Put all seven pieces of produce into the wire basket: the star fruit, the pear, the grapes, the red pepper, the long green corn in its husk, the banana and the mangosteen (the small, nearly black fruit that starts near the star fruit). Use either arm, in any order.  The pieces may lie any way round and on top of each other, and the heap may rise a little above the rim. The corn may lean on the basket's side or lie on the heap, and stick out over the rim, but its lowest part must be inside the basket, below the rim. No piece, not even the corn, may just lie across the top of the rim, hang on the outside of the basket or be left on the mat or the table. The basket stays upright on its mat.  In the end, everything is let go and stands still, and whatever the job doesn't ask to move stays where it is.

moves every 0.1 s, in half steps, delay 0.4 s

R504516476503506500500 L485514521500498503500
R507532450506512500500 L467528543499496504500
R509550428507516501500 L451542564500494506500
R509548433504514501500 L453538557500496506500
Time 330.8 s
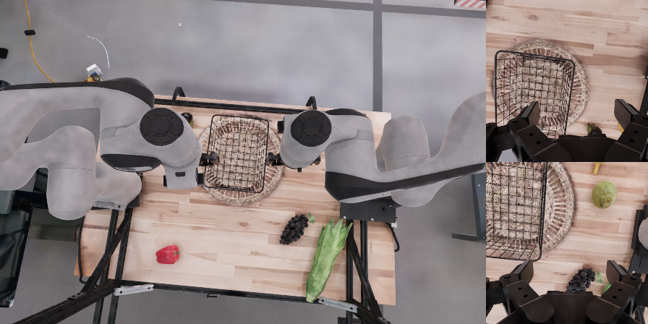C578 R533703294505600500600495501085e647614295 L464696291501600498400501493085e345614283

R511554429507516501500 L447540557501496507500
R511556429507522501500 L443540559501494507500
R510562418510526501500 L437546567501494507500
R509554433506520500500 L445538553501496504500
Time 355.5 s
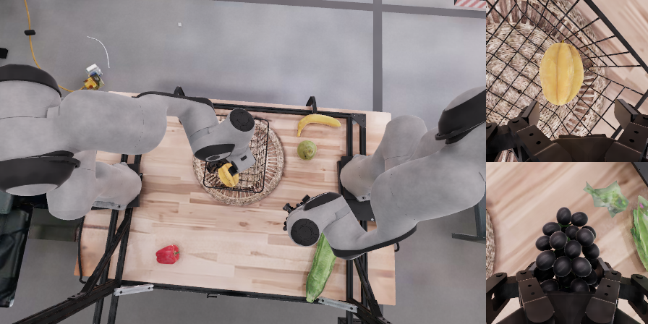C578 R549759257514598513572499431057e606608283 L480749302479596482422473444085e407609290

R454424584 L433466580507494499500
R468438570 L446472561504496499500
R467440571 L444480563504498499500
R467442574 L444484566506500497500
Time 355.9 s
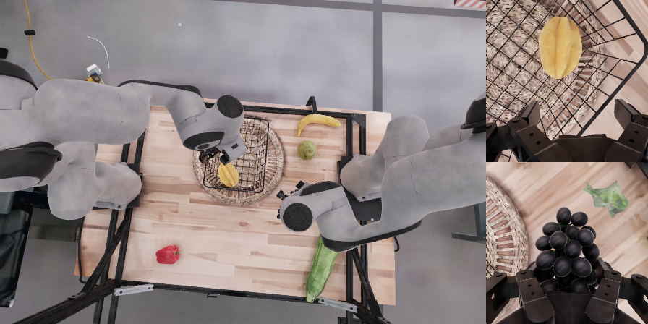C578 R542751268514598514572500431057e615607284 L473745311481597484424475440085e399607291

R460438581 L439488577507498499500
R471448570 L450492563506500497500
R468448570 L450496568507498496500
R467450571 L450502571507498496500
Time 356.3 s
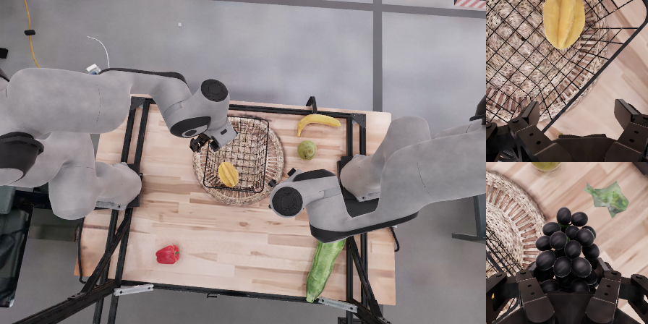C578 R535744276513598514572500431057e617607284 L466742321484598485426478436085e392606292

R460448578503496497490 L444508580508498494500
R470458565 L454506567507500496500
R467462568500496494490 L453514568507500496500
R464466568501496493490 L451518570507500496500
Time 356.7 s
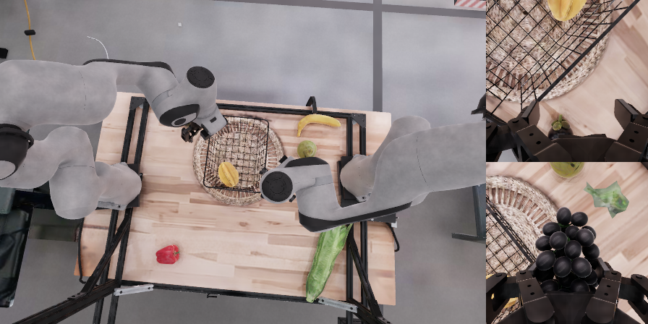C578 R528738285513598514572501431057e616607285 L459741330486598486428481434085e387605293

R457464575501496493490 L447524577507500496500
R467470563500496492490 L455522566
R464472565500496492490 L457530564506500500500
R460476570500496492490 L458540566507500501500
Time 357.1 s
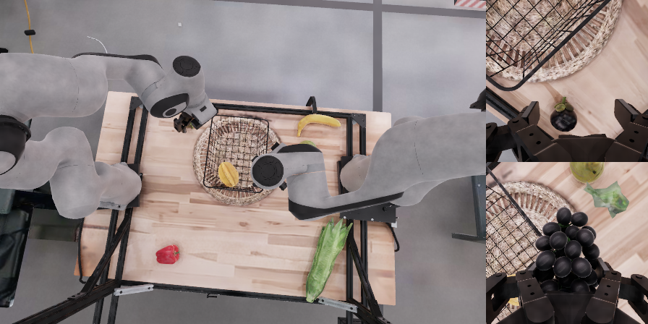C578 R521734293511598515572503431057e614607286 L452743340489599488429484431085e385605294

R451474576500496494490 L456550571506502503500
R464478563499496493490 L464544560504502504500
R463482564499496493490 L475534543503504506500
R460488567499496493490 L489520528501504504500
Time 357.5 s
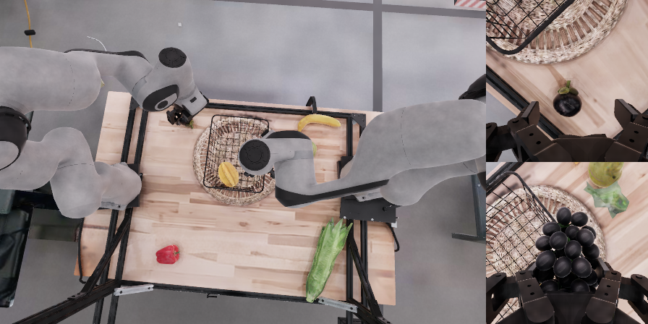C578 R514731302512598516572503430057e608607289 L446745348493599490430488429085e384606295

R456490571499496493490 L497512520
R464488560499496493490 L502506518
R467494554499496493490 L502506518
R474496547500494494490 L500506517
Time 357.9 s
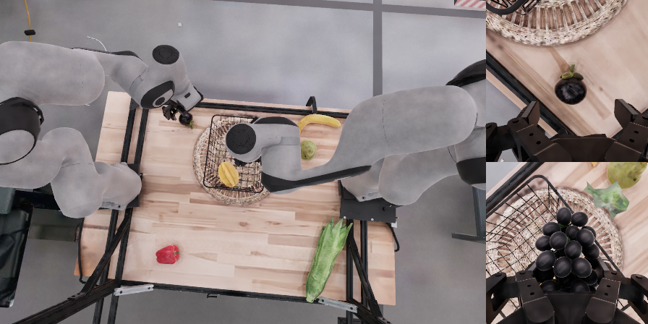C578 R506731311512598516572503430057e601607293 L441750354493599491431489429085e388606298

R478494540500494494490 L500504514
R482492536500494494490 L499504510
R486490531499494496490 L500502506
R489486528499494496490
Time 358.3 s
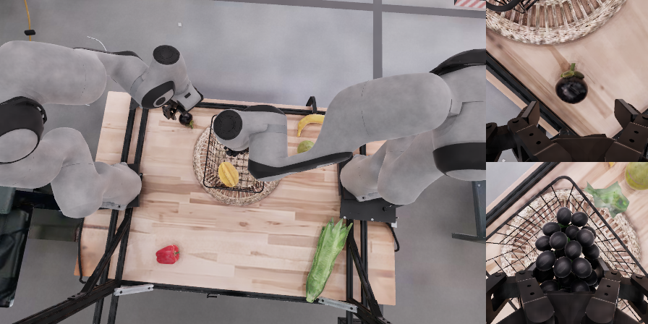C578 R499733319512598515571502430057e593609297 L441751355493599492430489430085e389606298

R492484526500494497490
R495482526 L500498497
R493482524 L500498497
R493482524 L500498497
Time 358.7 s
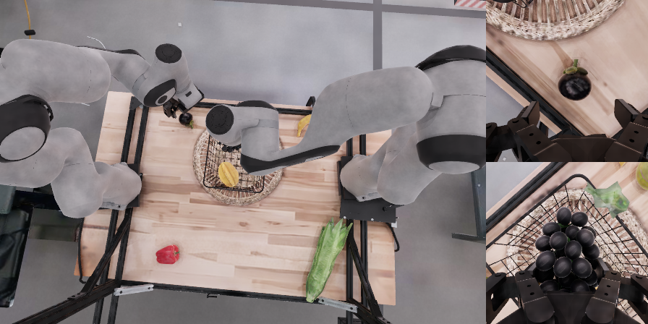C578 R496735323513598516571501430057e588611300 L441751357492599492430489430085e391607299

R497482520 L500498497
R500480517 L500498497
R504478513 L500498497
R506476511 L500498497
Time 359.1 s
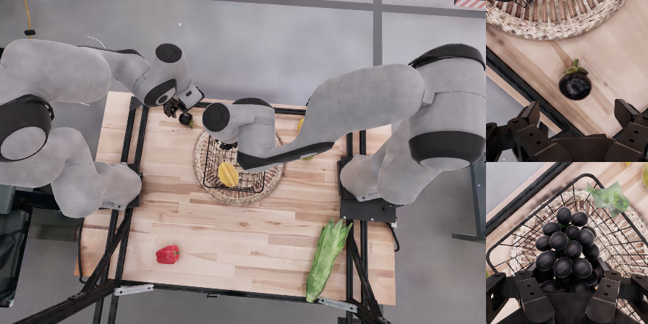C578 R494736325514598516572501430057e585611301 L441751357492599492430489430085e391607299

R506474511 L500498497
R506474511 L500498497
R507474510 L500498497
R510478504 L500498497
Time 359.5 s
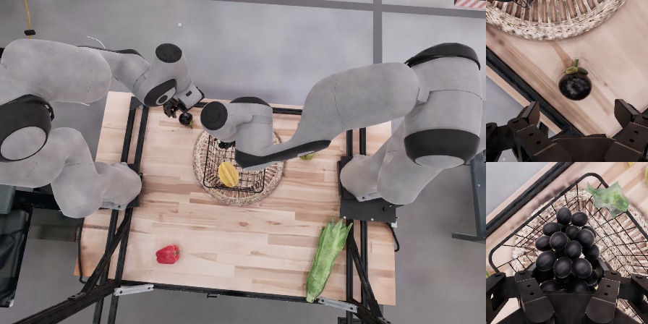C578 R493737326514598516572501430057e584612302 L441751357492599492430489430085e391607299

R511482497 L500498497
R510488493 L500498497
R507496490 L500498497
R506502494 L500498497
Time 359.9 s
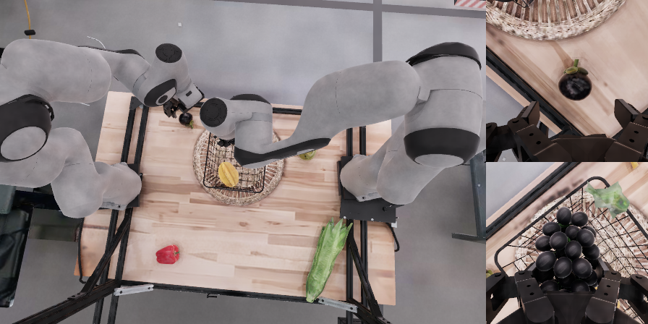C578 R492736328513598516573501432057e585612302 L441751357492599492430489430085e391607299

R504506496 L499498496
R506506497 L499498496
R504506499 L499500496
L499500496
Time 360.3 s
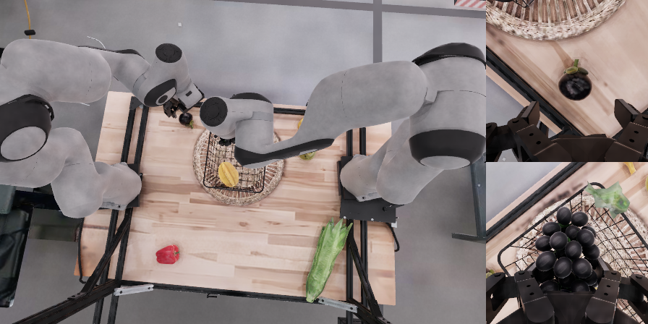C578 R493733328514598517574501433057e586611302 L441751357492599492430489430085e391607299

L499500496
hold
hold
hold
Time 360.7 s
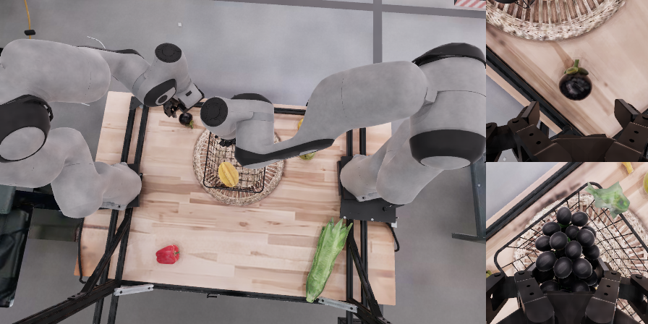C578 R494734328515598516573500432057e586611302 L442751357492599492430489430085e391607299

hold
hold
hold
hold
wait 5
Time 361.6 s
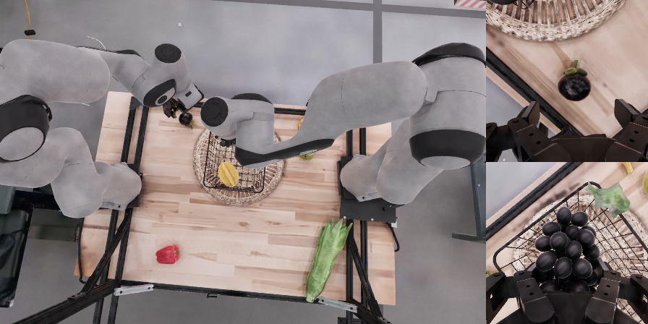C578 R494734328514598516573500432056e586611302 L441751356492599492430489430085e390607299

hold
R499530499 L497520497
R499560499 L494540497501498501500
R499588499 L493560496
R496580501 L496556501
R493588501 L497566503
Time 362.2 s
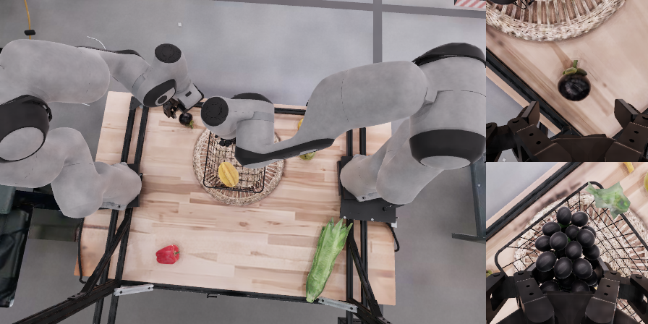C578 R494734328514598516573501432056e586611302 L441751356492599492430489430085e391607299

R487592502501502499490 L497572506
R486602500 L499578507
R487584499 L497568509
R489590500 L496568510
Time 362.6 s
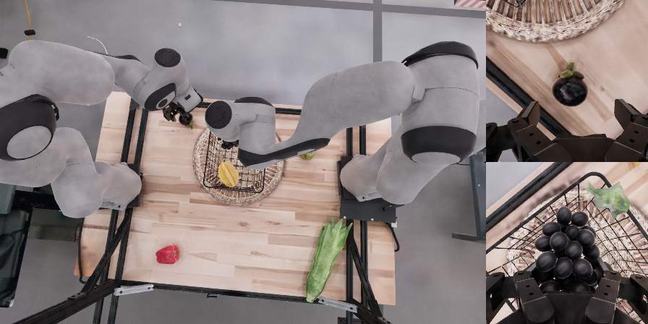C578 R495742327513598515574500433056e583613304 L440756354492599491431488429085e394607300

R487594499 L494570511
R487602499 L496574513
R487584499 L493562516
R486574497 L493554518
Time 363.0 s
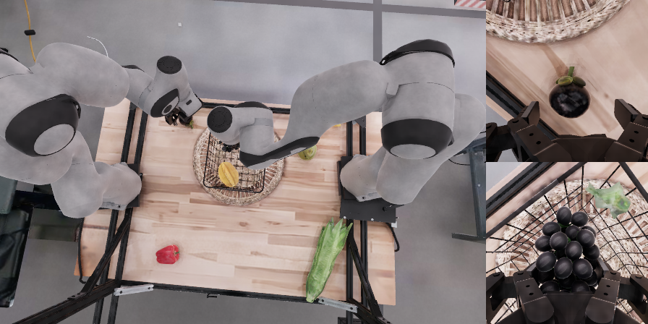C578 R495754328513598513574499433056e576616307 L440763353492599490431488429085e402610303

R483564500 L496546521
R479548502 L500536523
R479540502 L503530523
R480528503 L503524523
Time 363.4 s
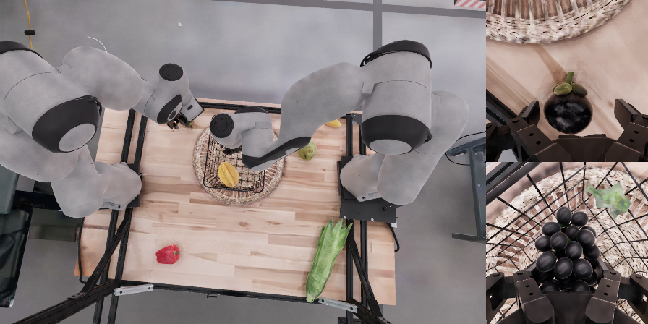C578 R495765327513598513574499432056e569621310 L439771351492599490431488429085e409613306

R480522503 L503520523
R480516503 L502518521
R482514502 L502518521
R482514502506502500518 L500516517504500501460
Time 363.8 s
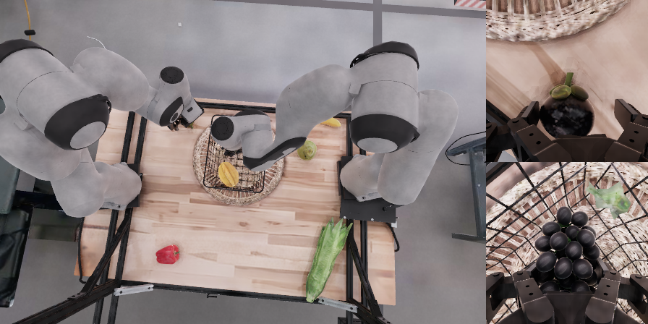C578 R495771327513598513574499432056e566623311 L438774351492599490431487429085e412614308

R484516502506502500518 L500514511503500500460
R486516500504502499518 L500508506501500501460
R492512500501502499512 L500502503500500500460
R496508501 L500498500500500500460
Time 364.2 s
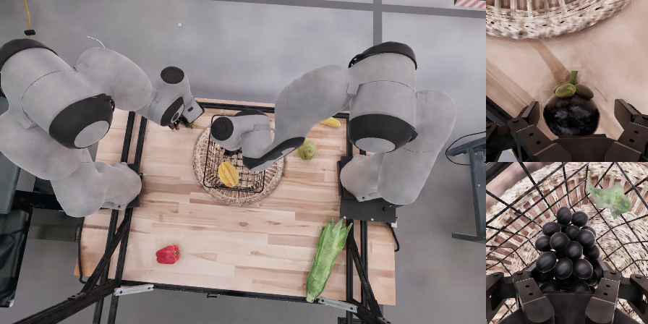C578 R495771327513598513574499432056e565624311 L439775353492599492430488429084e414615309

L501496499500500500460
R503498503 L500496497500500500460
R504496501 L500496497500500500460
R503494500 L500496497500500500460
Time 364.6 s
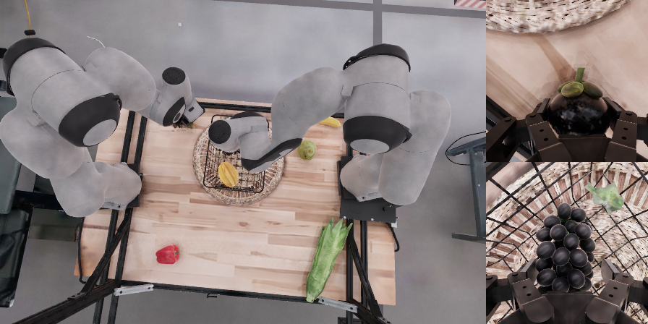C578 R493773327513598515573500432074e563626311 L439777354491599492430489429056e416617310

R504494499 L500496497
R504494499 L500496497
R504496499 L500496497
R504496499 L500496497
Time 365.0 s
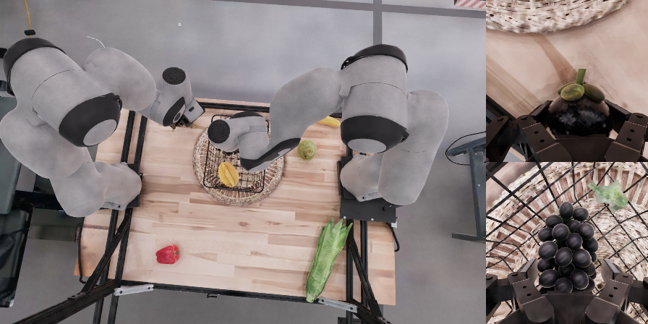C578 R492774328513598515573500431074e563626312 L439777354491599493430489429054e416616310

R506462500 L500464497
R504430499 L501432496
R507386499 L511390486
R511352497 L519358469
R534338500497496500511 L535346447496492496490
R559338502496496501511 L544346432497488494490
R579374502492490506508 L544368426497488494490
R591408502486484509500 L542392426497488497490
